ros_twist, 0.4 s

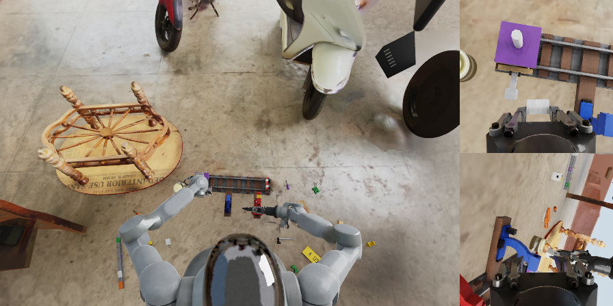R 409 -62 155, 19 92 -34, -25 38 89, 50. L 503 175 148, 16 -3 -99, 11 -99 5, 34. Camera 46 17 1541, 47 1 -88, 0 -100 -1

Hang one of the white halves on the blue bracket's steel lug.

right_twist: {linear: {x: -0.003, y: -0.007, z: 0.000}, angular: {x: 0.13, y: 0.25, z: -0.21}}
right_gripper: {position: 0.050}
left_twist: {linear: {x: 0.051, y: -0.111, z: -0.002}, angular: {x: -0.02, y: -0.03, z: -0.21}}
left_gripper: {position: 0.000}
